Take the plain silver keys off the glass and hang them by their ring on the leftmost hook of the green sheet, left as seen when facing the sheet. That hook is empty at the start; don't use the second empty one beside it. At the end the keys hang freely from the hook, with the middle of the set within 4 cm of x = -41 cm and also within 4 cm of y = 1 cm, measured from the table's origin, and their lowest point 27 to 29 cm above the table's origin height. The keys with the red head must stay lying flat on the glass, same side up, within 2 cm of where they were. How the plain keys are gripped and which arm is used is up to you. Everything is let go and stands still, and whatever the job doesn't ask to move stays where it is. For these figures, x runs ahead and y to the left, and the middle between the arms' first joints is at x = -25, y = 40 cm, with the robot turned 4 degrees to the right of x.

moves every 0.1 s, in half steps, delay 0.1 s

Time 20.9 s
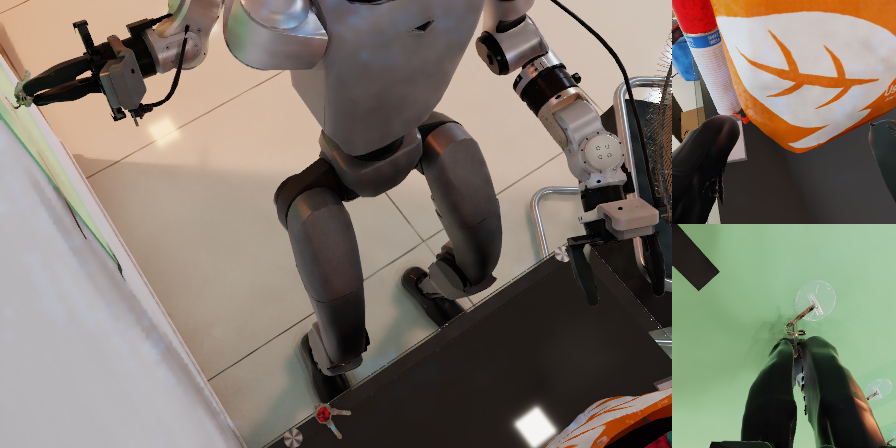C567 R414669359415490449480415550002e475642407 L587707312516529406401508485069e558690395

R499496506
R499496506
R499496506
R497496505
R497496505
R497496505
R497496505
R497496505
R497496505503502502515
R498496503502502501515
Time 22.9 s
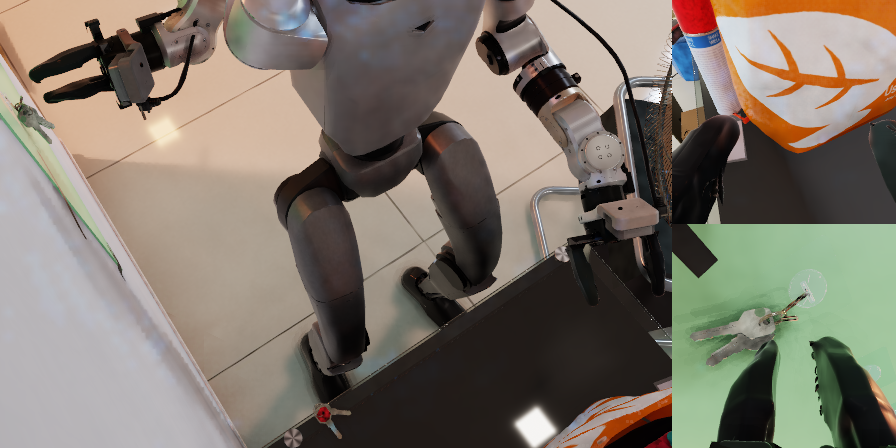C567 R416669362414490450481415550016e479642408 L587707312516529406401508485069e558690395

R523502509
R520502510
R517502510
R517502510
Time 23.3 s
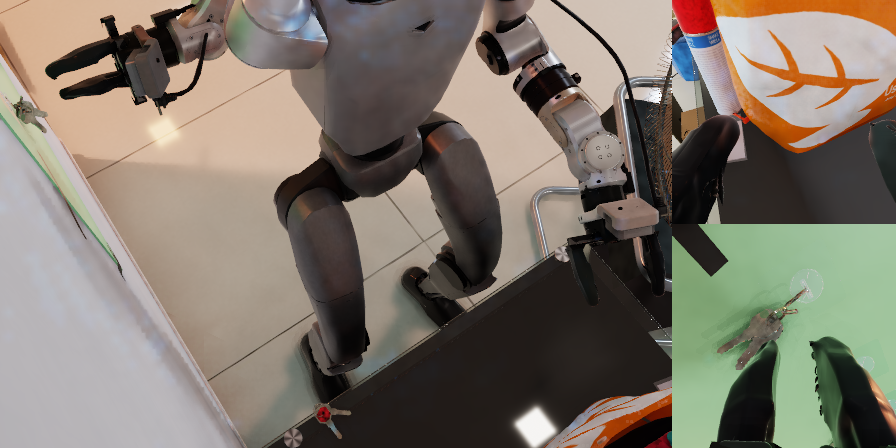C567 R420670364414490450481415550016e482641408 L587707312516529406401508485069e558690395

R517502510
R514502508
R508502507
R504502505
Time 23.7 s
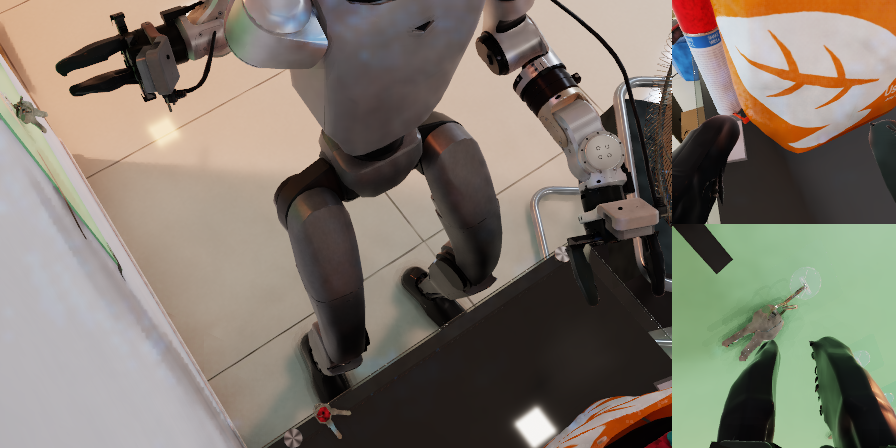C567 R422670365414490450481415550016e484640408 L587707312516529406401508485069e558690395

R502500504
R502500504
hold
hold
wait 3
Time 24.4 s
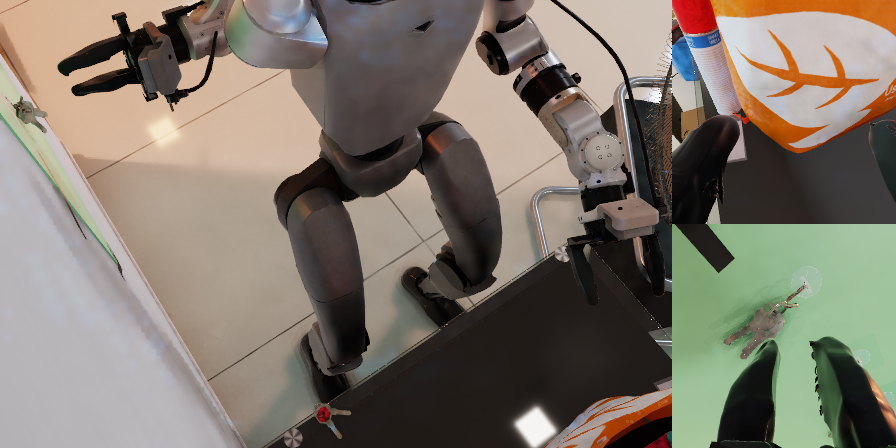C567 R423670365414490450481415550016e485640408 L587707312516529406401508485069e558690395

hold
hold
hold
hold
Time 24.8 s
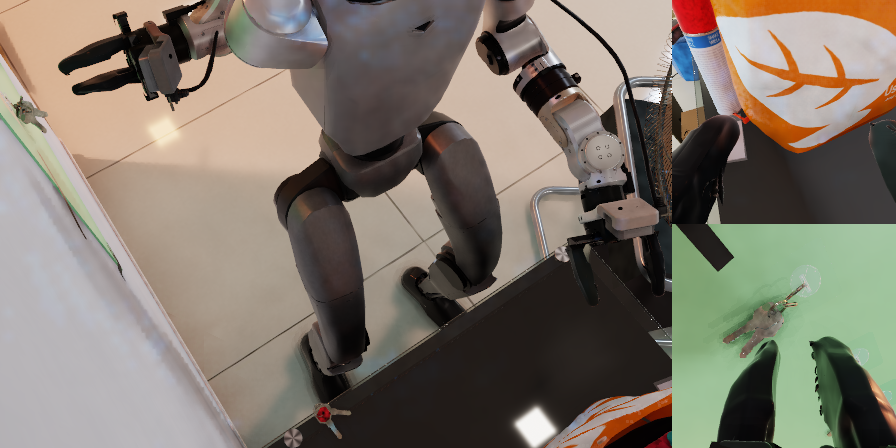C567 R423670365414490450481415549016e485640408 L587707312516529406401508485069e558690395

hold
hold
hold
hold
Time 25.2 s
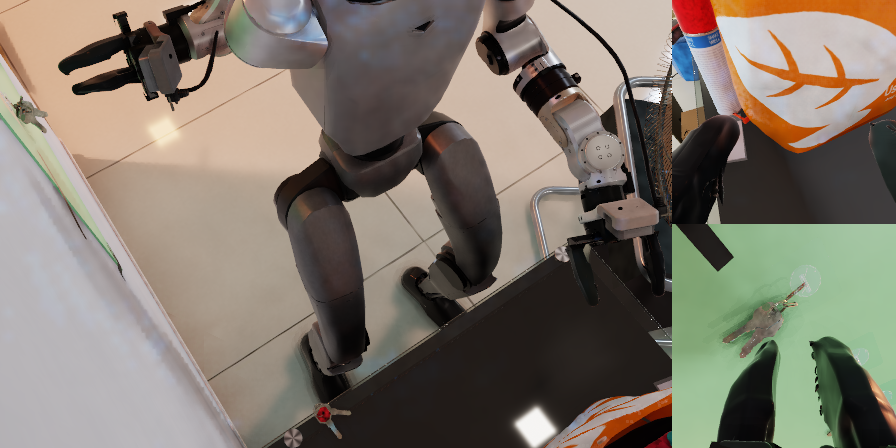C567 R423670365414490450481415549016e485640408 L587707312516529406401508485069e558690395

hold
hold
hold
hold
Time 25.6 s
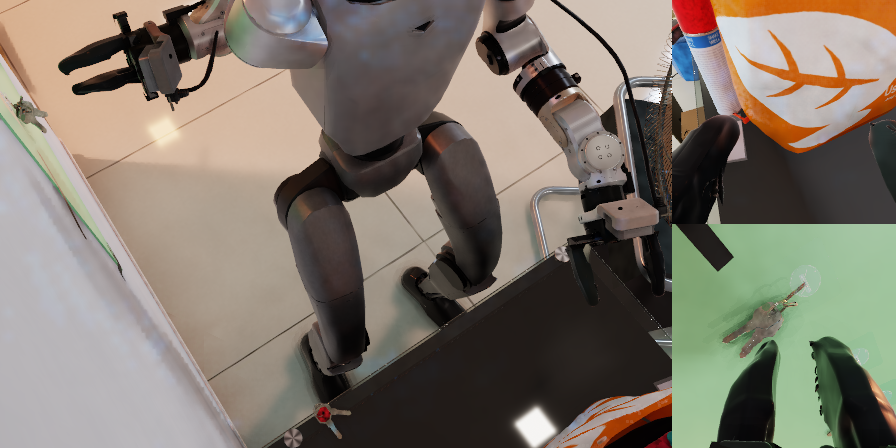C567 R423670365414490450481415549016e485640408 L587707312516529406401508485069e558690395

done
